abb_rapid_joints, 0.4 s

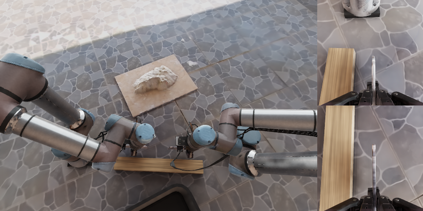R joints 159 -118 147 -125 -91 -194, -23 -161 108, 6 9 -99, 99 -11 5, 6. L joints -21 -96 128 -103 -92 -14, 5 136 111, 7 30 -95, 99 -11 4, 6. Camera -229 -6 1059, 45 -2 -89, -6 -100 -1
T_ROB_R: MoveAbsJ [159.3,-118.0,146.7,-125.2,-91.4,-194.0], vmax, fine, tool0;
T_ROB_R: g_MoveTo 6.3;
T_ROB_L: MoveAbsJ [-21.3,-96.0,127.6,-102.8,-92.2,-14.5], vmax, fine, tool0;
T_ROB_L: g_MoveTo 6.3;

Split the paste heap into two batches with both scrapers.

T_ROB_R: MoveAbsJ [159.6,-117.8,146.5,-125.3,-91.5,-193.7], vmax, fine, tool0;
T_ROB_R: g_MoveTo 0.1;
T_ROB_L: MoveAbsJ [-18.6,-93.6,125.1,-103.8,-93.1,-19.8], vmax, fine, tool0;
T_ROB_L: g_MoveTo 0.1;
